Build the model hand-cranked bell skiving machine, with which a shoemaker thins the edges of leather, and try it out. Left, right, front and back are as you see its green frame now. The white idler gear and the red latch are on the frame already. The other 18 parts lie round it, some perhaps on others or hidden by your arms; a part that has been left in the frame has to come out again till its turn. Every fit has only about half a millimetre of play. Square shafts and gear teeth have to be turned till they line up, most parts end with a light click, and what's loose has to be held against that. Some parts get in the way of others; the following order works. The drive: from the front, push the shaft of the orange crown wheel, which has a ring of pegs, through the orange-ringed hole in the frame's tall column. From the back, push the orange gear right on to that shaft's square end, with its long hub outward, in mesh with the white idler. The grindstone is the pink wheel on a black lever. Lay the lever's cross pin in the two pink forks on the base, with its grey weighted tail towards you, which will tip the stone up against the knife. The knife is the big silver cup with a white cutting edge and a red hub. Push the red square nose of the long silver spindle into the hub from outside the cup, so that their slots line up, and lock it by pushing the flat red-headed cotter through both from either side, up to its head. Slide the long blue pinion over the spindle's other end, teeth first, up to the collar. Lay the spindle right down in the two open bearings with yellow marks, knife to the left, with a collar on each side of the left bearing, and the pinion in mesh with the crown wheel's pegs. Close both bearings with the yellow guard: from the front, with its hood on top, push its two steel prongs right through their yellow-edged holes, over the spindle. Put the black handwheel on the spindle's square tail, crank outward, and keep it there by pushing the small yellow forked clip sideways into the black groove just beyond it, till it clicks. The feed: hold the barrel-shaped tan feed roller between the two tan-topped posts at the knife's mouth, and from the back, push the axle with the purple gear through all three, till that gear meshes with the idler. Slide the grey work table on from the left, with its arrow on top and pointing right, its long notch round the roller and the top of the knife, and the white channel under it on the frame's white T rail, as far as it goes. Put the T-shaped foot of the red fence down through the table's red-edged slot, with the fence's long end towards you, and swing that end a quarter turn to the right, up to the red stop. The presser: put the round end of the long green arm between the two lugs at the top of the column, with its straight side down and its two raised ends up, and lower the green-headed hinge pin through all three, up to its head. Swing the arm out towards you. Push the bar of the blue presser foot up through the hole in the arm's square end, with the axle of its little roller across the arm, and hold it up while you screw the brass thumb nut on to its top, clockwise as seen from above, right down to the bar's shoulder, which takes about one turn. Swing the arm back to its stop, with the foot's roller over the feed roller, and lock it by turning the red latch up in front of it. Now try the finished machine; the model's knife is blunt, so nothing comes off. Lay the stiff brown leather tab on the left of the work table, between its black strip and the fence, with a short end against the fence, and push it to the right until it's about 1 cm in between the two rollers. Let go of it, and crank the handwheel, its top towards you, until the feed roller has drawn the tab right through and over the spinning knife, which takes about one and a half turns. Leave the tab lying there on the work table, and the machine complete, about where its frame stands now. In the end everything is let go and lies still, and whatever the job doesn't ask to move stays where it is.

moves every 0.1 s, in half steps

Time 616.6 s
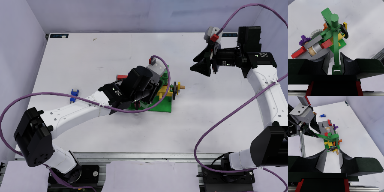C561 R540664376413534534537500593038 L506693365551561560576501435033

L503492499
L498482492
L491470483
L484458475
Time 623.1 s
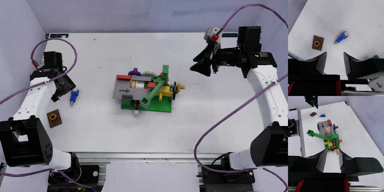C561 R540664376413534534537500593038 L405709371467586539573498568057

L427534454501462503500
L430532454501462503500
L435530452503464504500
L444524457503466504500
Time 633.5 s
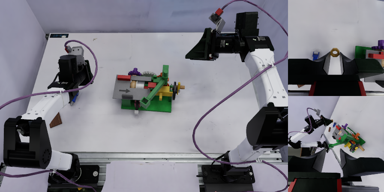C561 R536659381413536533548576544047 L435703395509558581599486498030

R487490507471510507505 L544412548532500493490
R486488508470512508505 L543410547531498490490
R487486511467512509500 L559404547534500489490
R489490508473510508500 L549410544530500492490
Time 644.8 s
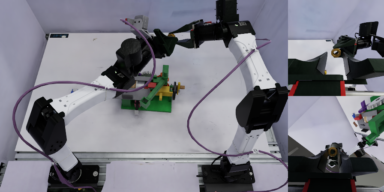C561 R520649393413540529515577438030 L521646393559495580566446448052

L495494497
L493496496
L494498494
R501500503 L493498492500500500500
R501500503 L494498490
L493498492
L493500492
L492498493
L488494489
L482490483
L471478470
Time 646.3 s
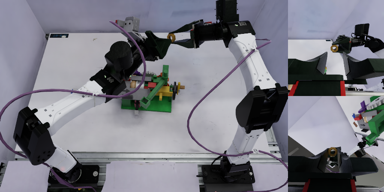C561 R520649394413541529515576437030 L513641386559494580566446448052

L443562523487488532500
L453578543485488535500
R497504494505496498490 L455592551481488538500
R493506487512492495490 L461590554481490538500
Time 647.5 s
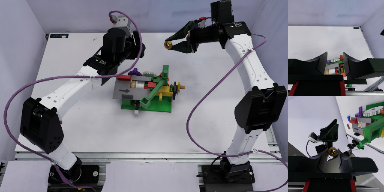C561 R517654389413542524530586459030 L490671406537537585592470473052

R486524451529468493490 L441570531478498531500
R487516449531468494490 L442568529476500530500
R488512448532468495490 L440568526474500529500
R488514448531468497490 L437570522473500528500
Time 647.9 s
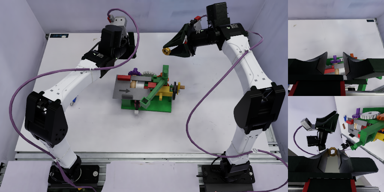C561 R516658386413544520538588473030 L480681411528550582596480480052

R487512445531466497490 L436568519473500528500
R488506443534466501490 L432568515471502527505
R490502444534466501490 L430568511469502526505
R490502444534466501490 L429566508468502524500
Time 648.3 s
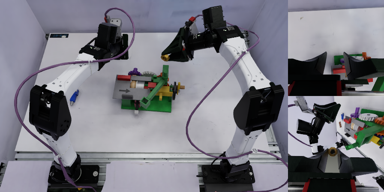C561 R514661382412545516544589489030 L469690414518563575598490484056

R491502447536466502490 L427566503467502523500
R490504444536464502490 L426566497467504523500
R490504444533466502490 L428564494466504520500
R492502445535466503490 L424564487464504519500
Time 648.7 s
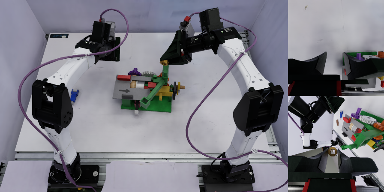C561 R513664379411545512546589508030 L458699415510575565599498488056

R492502445535466503490 L424562485462504518500
R493502448534466505490 L426560481463504516500
R493502448534464505490 L424560476462504515500
R493504448534464505490 L424560469460504514500
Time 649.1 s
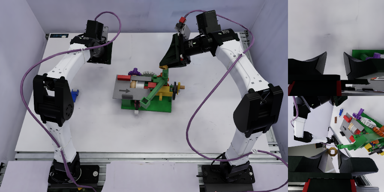C561 R512666376411545508545585526030 L446707414503585553599504489056

R493504448531466506490 L426556468459504511500
R493506448531466506490 L425554462458504509500
R493504448533466507490 L425552458457504508500
R494500449533466507490 L430548454458506506500
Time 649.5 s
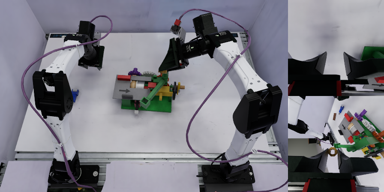C561 R511669373411545503542580543030 L434714410497592538599507490056

R494500449532466509490 L429546446454506504500
R494500449534464510490 L429546442453506501500
R493502450531466510490 L437542441456504501500
R492502449532466509490 L434540433454504497500
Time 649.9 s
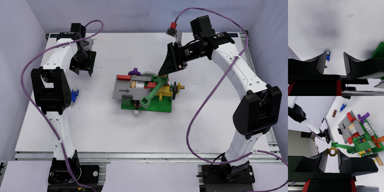C561 R510671370410545499536573558030 L422720405494597522599508489056

R492502449534464510490 L434538429452504496500
R493498450531468510490 L445530435456504493500
R493500450534464512490 L449528432457504492500
R493502448536462513490 L455524429456504489500
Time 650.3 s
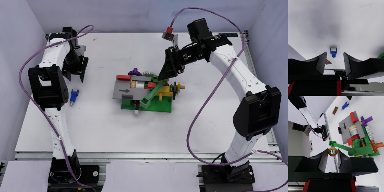C561 R509673367411545495527563573030 L412725399495600506599506489056

R490504448540458515490 L472516443466506490500
R487504445541456516490 L488508456473506492500
R487504445543456517490 L502504467482506492500
R489502446545456518490 L509500475486504492500
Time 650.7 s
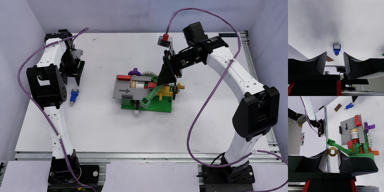C561 R507676364411544488512548587030 L409726396496600498599504488056

R489500446544456520490 L510502478488504493500
R489498446546456521490 L510502478488504493500
R489498446545456523490 L508504482490502494500
R489498446540458523490 L505504487493502496500
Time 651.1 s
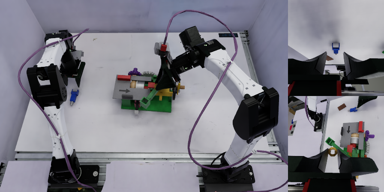C561 R506678361412543482494528596030 L409726393498600494599501487056

R491492454530466519490 L502502492
R490492456526470519490
R490492456526470519490
R491492454523470520490
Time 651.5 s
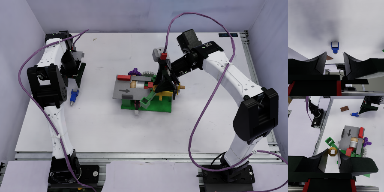C561 R504679359412543478482513597030 L410726392499600493599500486056

R490490453525470521490
R491490454523470520490
R495490456515476518490
R496486461507482516490
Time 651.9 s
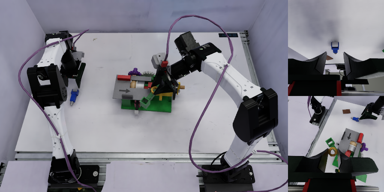C561 R503680357413542475472500596030 L410726392499600493599500486056

R499486465499488513490
R501486466496490511490
R501486466494492510490
R501484466494492510490
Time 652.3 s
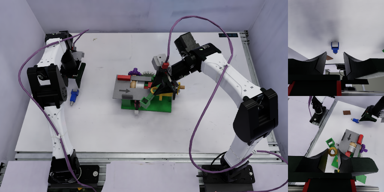C561 R503680356413541473470498595030 L410726392499600493599500486056

R501486469495494509490
R498488478496494507490
R498494487
R497500496
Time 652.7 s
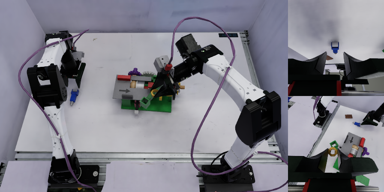C561 R503677352412537470467498594030 L410726393499600493599500486056

R499504502
R500504504
R499506506
R499504506
R499504506
R499504506
R499504506
R499504506
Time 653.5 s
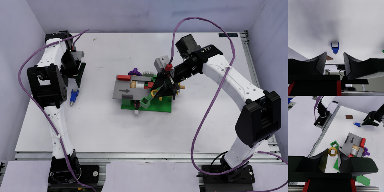C561 R503677352412536469467499594030 L410726393499600493599500486056

R499504506
R500500504
R500498504
R501498503
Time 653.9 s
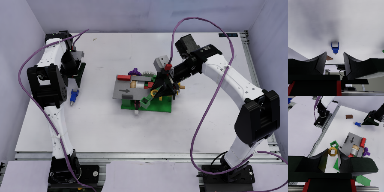C561 R503678352412536469467499594030 L410726393499600493599500486056

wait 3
L497500501
L496498503502500501500
L496498503
L496498503
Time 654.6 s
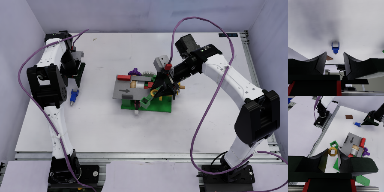C561 R503678352412536469467499594030 L409726393499600493599500487056

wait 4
L501504498
L501510498
L502522492
L501524494
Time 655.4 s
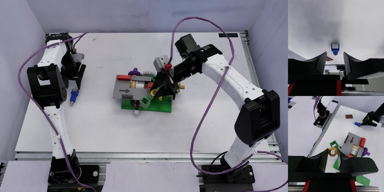C561 R503678353412537470467499594030 L410730391499600491599500487056

L500522496502500501500
L501514503
L500506509509500500500
L500508504506500501500
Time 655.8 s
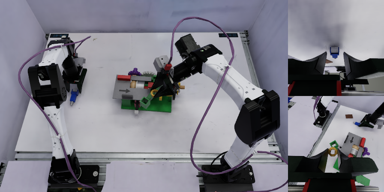C561 R503678353412537470467499594030 L410735389499599490599499487056

L500504504
L498498508506500501500
L499500506507500499500
L499502502
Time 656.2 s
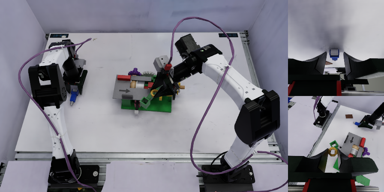C561 R503678353412537470467499594030 L410737389499600490599499487056

hold
L499490506506500501500
L498488508
L499488506
L499488506
L499488506
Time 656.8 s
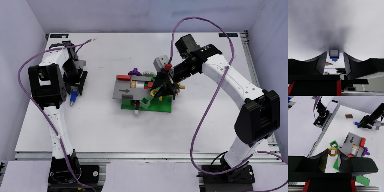C561 R503678353412537470467499594030 L410738389499600491599500487056

L499488506504500500460
L500490504504500500460
L501492503503500499460
L500496500500500500471
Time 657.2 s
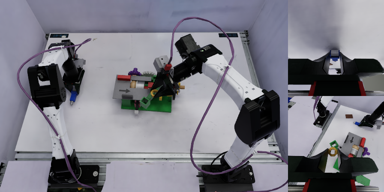C561 R503678353412537470467499594030 L409737390499600493599500487030

L501496498498500499471
L499498497498500499471
hold
hold
hold
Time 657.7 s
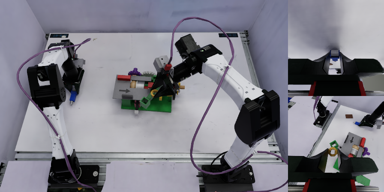C561 R503678353412537470467499594030 L409737390499600493599500487030

hold
hold
hold
hold
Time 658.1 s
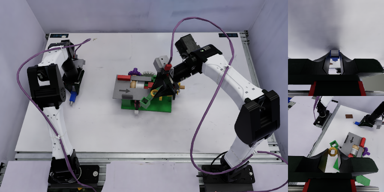C561 R503678353412537470467499594030 L409737389499600492599500487030

L503498504
L503490504
L503482504502504501490
L503476502502514501490
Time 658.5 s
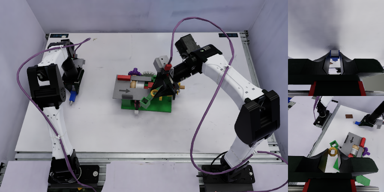C561 R503678353412537470467499594030 L409736389499600492599500487030

L506472497502524501490
L507474495502538501490
L508478493503548502490
L512486491501556503490
